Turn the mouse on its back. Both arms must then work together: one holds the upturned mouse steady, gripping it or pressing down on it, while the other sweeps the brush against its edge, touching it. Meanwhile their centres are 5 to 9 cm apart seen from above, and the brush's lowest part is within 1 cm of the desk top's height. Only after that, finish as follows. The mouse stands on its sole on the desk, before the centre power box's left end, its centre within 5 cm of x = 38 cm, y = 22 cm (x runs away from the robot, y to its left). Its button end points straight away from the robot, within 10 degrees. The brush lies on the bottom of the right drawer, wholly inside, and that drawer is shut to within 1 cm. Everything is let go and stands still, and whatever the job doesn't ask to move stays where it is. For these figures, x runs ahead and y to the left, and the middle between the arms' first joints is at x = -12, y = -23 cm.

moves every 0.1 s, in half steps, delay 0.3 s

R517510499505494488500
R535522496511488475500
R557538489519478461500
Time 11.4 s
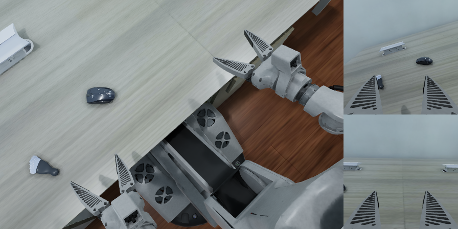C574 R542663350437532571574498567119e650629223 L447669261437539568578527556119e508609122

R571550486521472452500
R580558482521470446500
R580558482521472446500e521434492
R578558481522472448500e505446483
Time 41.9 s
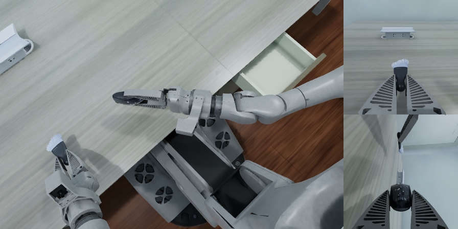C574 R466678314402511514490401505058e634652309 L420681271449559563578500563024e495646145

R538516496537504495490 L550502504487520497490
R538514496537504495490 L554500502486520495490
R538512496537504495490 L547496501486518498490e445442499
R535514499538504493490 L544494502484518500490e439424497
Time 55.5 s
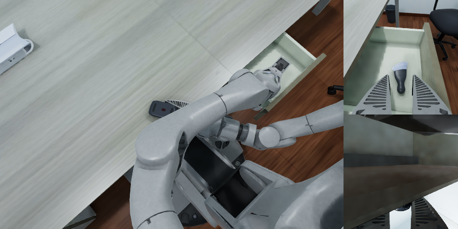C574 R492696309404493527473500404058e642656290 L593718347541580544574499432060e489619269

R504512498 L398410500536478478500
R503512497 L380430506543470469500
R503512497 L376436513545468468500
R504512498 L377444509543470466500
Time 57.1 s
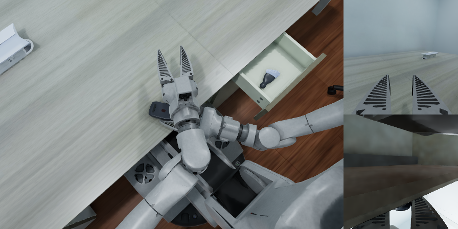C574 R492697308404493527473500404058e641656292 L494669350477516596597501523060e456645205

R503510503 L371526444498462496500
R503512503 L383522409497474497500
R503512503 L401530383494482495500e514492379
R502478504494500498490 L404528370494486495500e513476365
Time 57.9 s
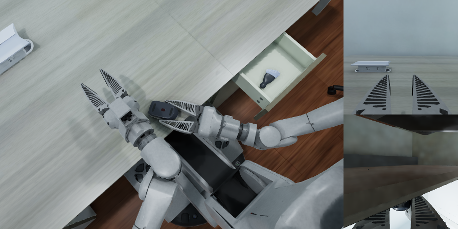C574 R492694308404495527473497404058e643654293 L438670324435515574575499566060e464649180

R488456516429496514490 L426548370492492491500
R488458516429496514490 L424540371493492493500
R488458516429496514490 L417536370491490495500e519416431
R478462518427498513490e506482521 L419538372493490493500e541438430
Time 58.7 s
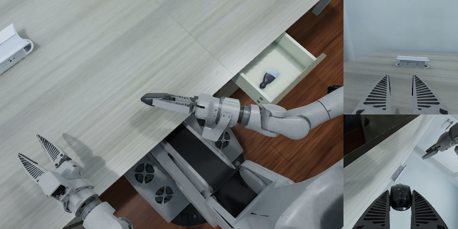C574 R487680314403505523483419444058e647644304 L400672277424520562564500577060e467619147

R418482523426502512490 L496518480e515504489
R418482523427502510490 L503510497
R419486525427502510490 L501504501
R413492517428508511490e428560473 L501502501
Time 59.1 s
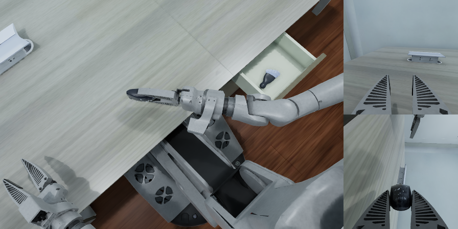C574 R474680317403513519487401502058e640649308 L389677261422525557559500581060e472613140

R408500507428512511490e413570450
R397514484426518512490
R389520474426522512490
R384518472427526510490
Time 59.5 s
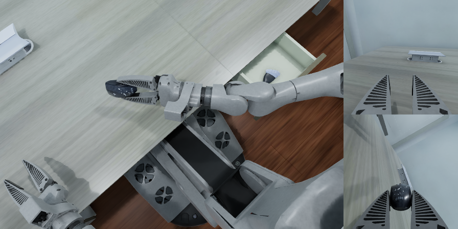C574 R460679322402515516494411545058e629656308 L389678260422526557559500581060e472614140

R384520472428526511490
R384520474427528513490
R384520472426526512490
R387544464440520508490
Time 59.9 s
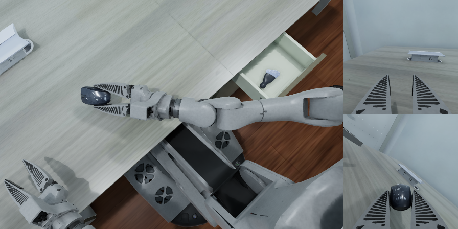C574 R439683317404517521508445583058e607670291 L389678260422526557560500580060e472614140

R393566461454516507490
R430560473475510504490
R462538485492504503490
R487520497
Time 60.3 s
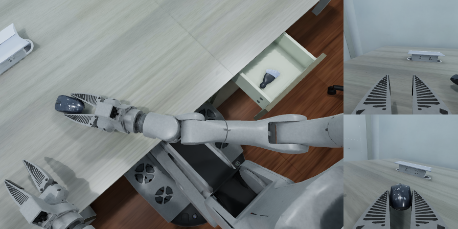C574 R417689312407522528526489596058e581670272 L389678260422526557560500580060e472614140

R496506499
R500504500
R500504500
R500506500
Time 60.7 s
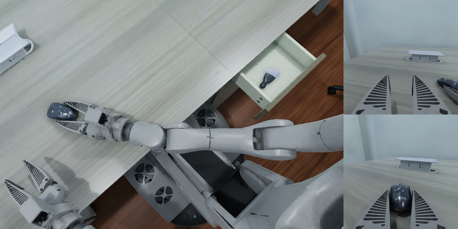C574 R407698308407523530531500595058e570666267 L389678260422526557560500580060e472614140

R501504501
R503504500
R503504500
R501504499
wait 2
R501502499499500499540 L500500500500500500540
R500502500499500499540 L500500500500500500540
R500502500500500500540 L500500500500500500531
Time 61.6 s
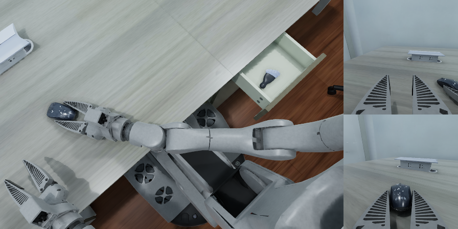C574 R407698308407523530531500595058e570666267 L389678260422526557560500580060e472614140

R500500500500500500520 L500500500500500500513
R500498500500500500511 L500500500500500500506
R500498500500500500505
hold
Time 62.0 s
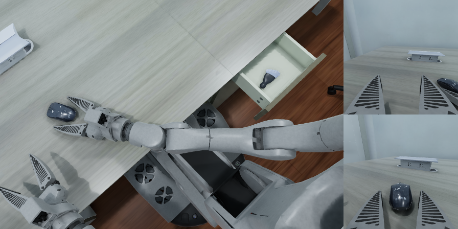C574 R407698308408524530531500595100e570666267 L389678260422526557560500580104e472614140

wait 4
R508466499
R515432498
R562422518
R606428538500498497500
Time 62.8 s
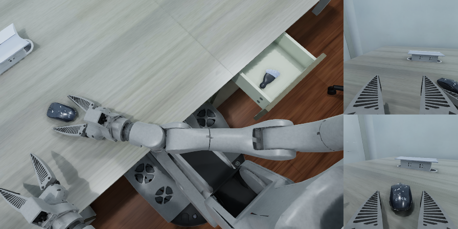C574 R407697308408524530531500595106e571666268 L389678260422526557560500580107e472614140

R638462550500496494500
R646486555500498494500
R652500557498498493500
R653500553498496493500
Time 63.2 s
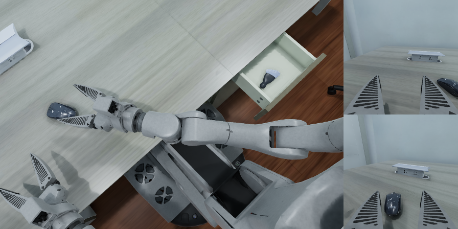C574 R421681313407524529530500595106e582670269 L389678260422526558560500580107e472614140

R652500552500496494500
R650502548498496493500
R650504542497498492500
R652506536497500492500
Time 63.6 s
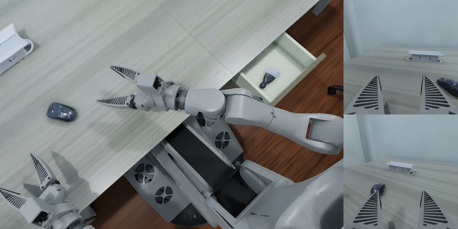C574 R450678327408527528529500596106e606671273 L389678260422526558560500580107e472614140

R655516518494506489500
R657522503492512488500
R660526495491516486500e595434405
R660526495489516485500e584424396
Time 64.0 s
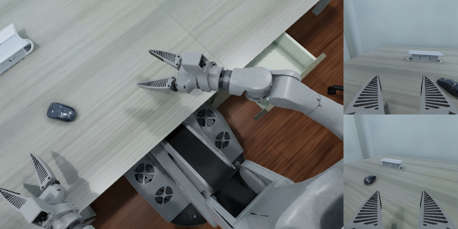C574 R481677339410531529531500595106e629665272 L389678260422526558560500580107e472614140

R658524496488518487500
R657524498488518487500
R659522499489518488500 L512502516501496499500
R660520500489520488500 L525506533500494497500
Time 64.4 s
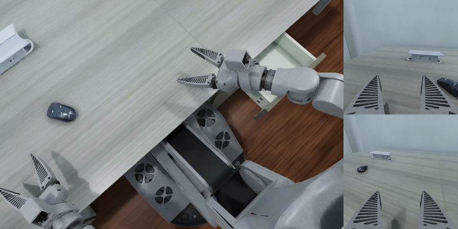C574 R513679342417541538542501591106e647653255 L389678260422526558560500580107e472614140

R663520503489520488500 L536496559500490497500
R662520504489520488500 L541494574499486499500
R662518507491520486500 L541482587500486500500e496608558
R665520510491520486500 L534468591504486501500e526636561
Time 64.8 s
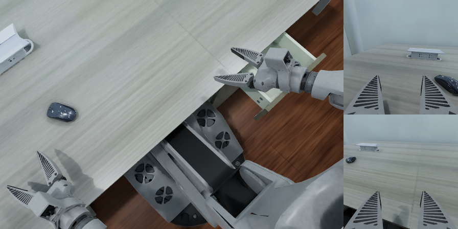C574 R545682344426550546554502584106e656635237 L394682263421529554557500582107e471618143

R663530500488518487500e468466442 L540482584504484496500
R661542493486518485500e462486450 L543488581502484494500
R655560485485516484500 L551502578501482493500e638660619
R646572474485512484500 L554510577502482491500e634624638
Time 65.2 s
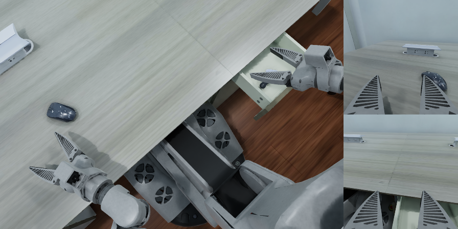C574 R576685346437559551564501577106e656620224 L404684278417532546549502587107e473638155

R644578467485508484500e485502487 L556516579502484489500
R645578466483508483500e483518493 L556514582501486490500
R611560478488508487500 L542506561501486493500e585530613
R581544484492506491500 L534506546501488493500e570514586
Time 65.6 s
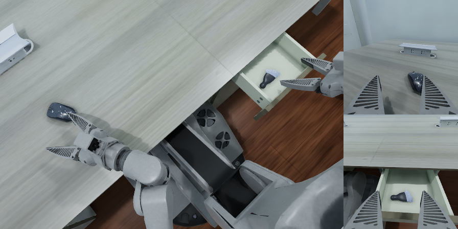C574 R606698342449571549571501571106e652617218 L414685293414535536539502592107e495666176

R541522493496504496500e490520502 L520504529501496496500
R516506500e489522501 L508500515
R499500504 L497496503
R499498504 L499496501
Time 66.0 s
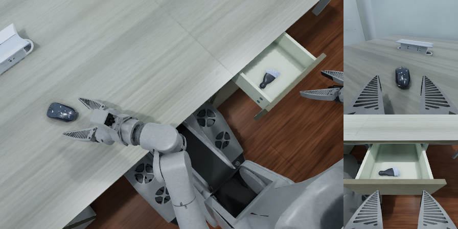C574 R626709337458579545574501567106e651619217 L422687303413539529532501595107e510672196

L499496501
hold
hold
hold
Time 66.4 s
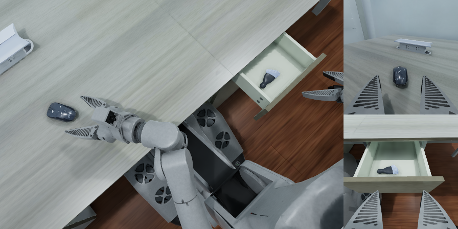C574 R627709337458579545575501567106e650621217 L422687304413539529532500595107e511672197

hold
R499514501 L479516506
R496528504 L460532512
R491544508501500501500e478542507 L440548519e498500520
R489552512e474550509 L431554524e502500528
R483556517503500505500 L452546521
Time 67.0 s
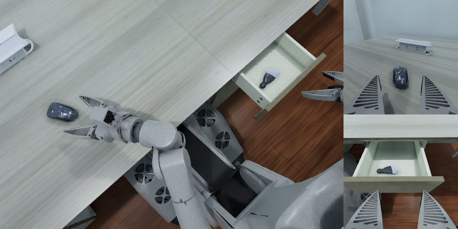C574 R627711337458579545574501567106e649622218 L419689305413539529532500595107e510672198

R481556518506500505500 L467526516
R483542519 L484510509
R486530519 L496502504e520500510
R492514512 Le523500507
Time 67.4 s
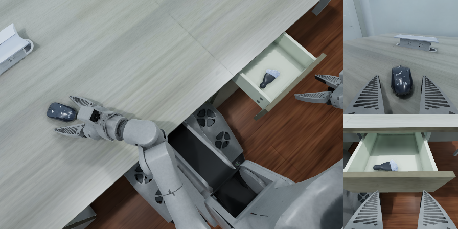C574 R626722339458578546574501567106e646630220 L408698308413539529532501595107e509672201

R496504504 L507508501
L503506500
L501506499
L501504499
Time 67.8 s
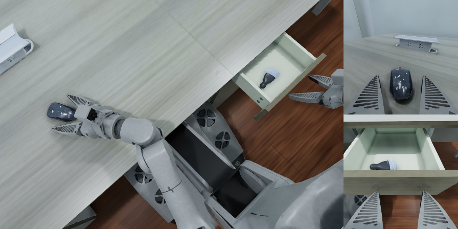C574 R624727341457577547574501567106e644634222 L406698309412538530532500595107e510672203

hold
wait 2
R495502506 L500502500500500500460
R491500510 L500500500500500500460
R487500512 L500500500500500500460
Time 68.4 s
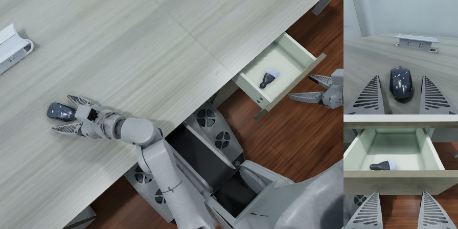C574 R624727341457577547574501567106e644634222 L407698309413539530532500595107e510672203

R485500514 L500498500500500500460
R484500515502500504500 L500498500500500500460
R483500517 L500498500500500500460
R477498523504500504500 L500500500500500500460e513500503
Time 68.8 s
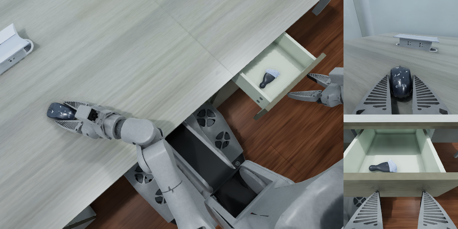C574 R622727343457577547574500567106e644635223 L407699309413539529532500595058e510672203

R470498527507498507500 L500500500500500500460e513500503
R463498536509498508500 L499478499
R460498542510500509500 L494452495
R452498551511500512500 L484444461501510501490
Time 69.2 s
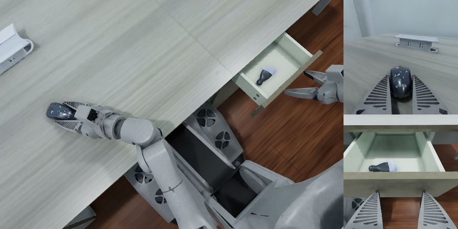C574 R619727347456575549574500567107e644638225 L406699309413539529532500595057e511672203

R447498557512500513500 L473450428501518501490
R443498562515500513500 L470476401499526501490
R443496562515500513500 L471494397497528500490
R444496563513500512500 L474502391496530502490
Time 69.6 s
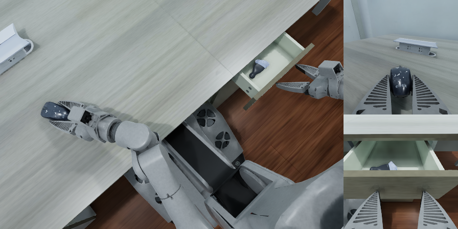C574 R612727355451569554574501567107e641643228 L405691305414539534537499593057e511671198

R444496563513500512500 L477504394497530503490
R448496558513500512500 L477506394497530503490
R452496554513500512500 L477506397497530500490
R460496545510500509500 L477506397497530500490
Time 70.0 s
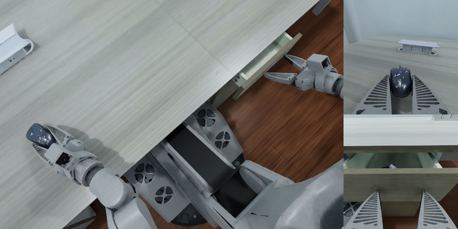C574 R601728366446559560574501567107e636651234 L398688285423539550554499584057e508666171

R467496537509500508500e490518526 L475510395497530500490
R475496528506500505500e496512520 L478542416497522500490
R480496522504500504500 L482572439497514500490
R485494516 L487560464
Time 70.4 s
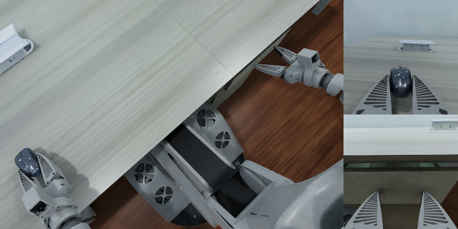C574 R593728375442551564574501567107e632657240 L392687264435538566571499571057e508654149

R489494512503500503500 L492536482
R493496507 L498514496
R496496504 L498504496
R497496503 L498502496
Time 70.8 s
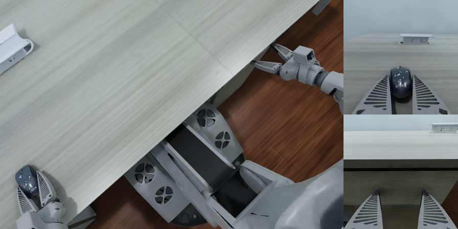C574 R590728379441548565574501567107e631659242 L389698254441539571577499564057e507648142

R499496501 L498502496
R499496501 L498502496
R497496503 L498502496
R499496501
hold
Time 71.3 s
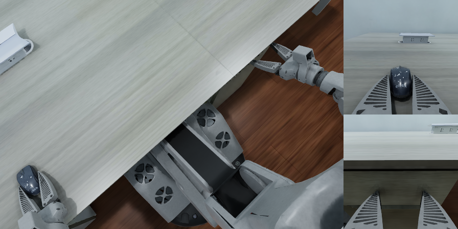C574 R590728379441547565574501567107e631659243 L389699254441539571577499564057e506648142

hold
hold
R509494490 L499500499500500500540
R519488479 L500500500500500500540
R534484461 L500500500500500500540
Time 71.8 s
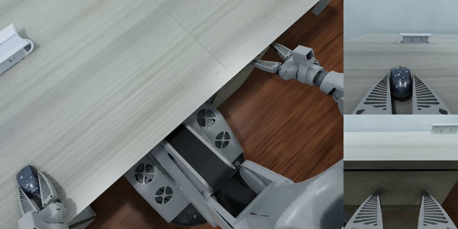C574 R589728380441547565574500567107e631659243 L389699254441539571577500564057e507648142

R546484448 L501498501500500500520
R552484442 L512488487500500500512
R552484442 L525478472500500500506
R542490452 L545464455
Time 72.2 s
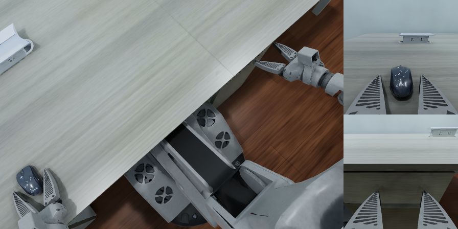C574 R593724376440546566574500567107e632656239 L389699254441539571577500564100e507648142

R534494461 L558452444
R520498478 L559442443
R511502488 L555438447
R505504494 L546450460
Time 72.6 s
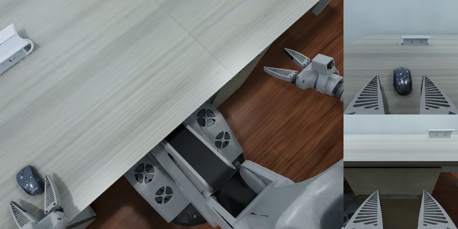C574 R601720367440546566574500567107e634651232 L393692247440538571576501564108e513643138

R505504494 L535464472
R505504494 L522484487
R504502496 L513498498
R503502497 L506502502
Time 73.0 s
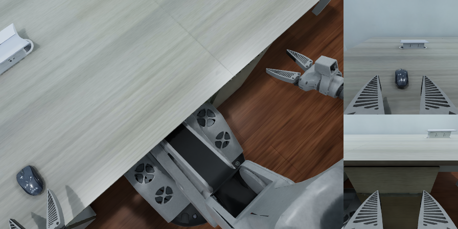C574 R602720365440547566574500567107e635650231 L402680237440538571577500564108e524635131

L504500504
Re509496502 L504500504
Re509496502 L503500503
hold
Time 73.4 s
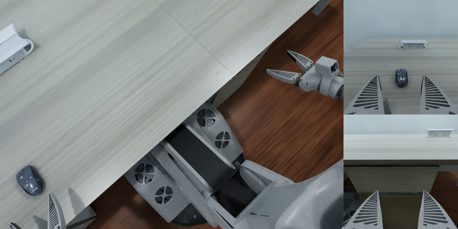C574 R602720365441547565574500567107e635650231 L403679236440539570576500564108e526633130

hold
hold
hold
hold
